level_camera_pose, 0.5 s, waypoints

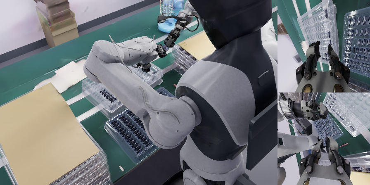R 151 756 1027, -54 61 -58, -2 68 73, 8. L 25 843 948, -1 86 51, 46 46 -76, 23. Camera 1061, 0 74 67, 100 0 0
R538689507446561442498568573008 L506711487499586551546546424023

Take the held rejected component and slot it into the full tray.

R540680502428534439506590543000 L519692484515546588520585452025
